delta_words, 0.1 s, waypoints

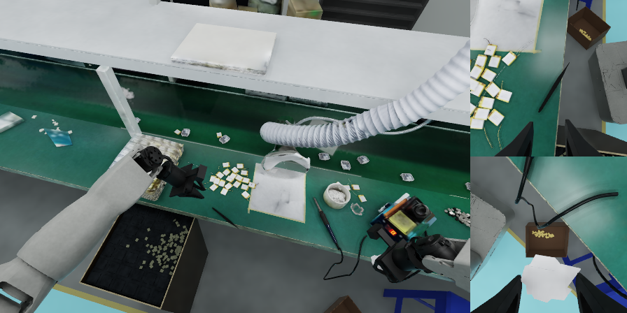R 455 761 160, -7 99 11, 83 0 55, 48. L -105 686 357, 63 77 -9, -15 0 -99, 28. Base. Camera 860, 1 80 59, 100 -1 0

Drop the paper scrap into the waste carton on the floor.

R right 30 down 20 near 70 tipaway 1 tipleft 1 close 5 L right 1 tipaway 0 close 1 B499500500
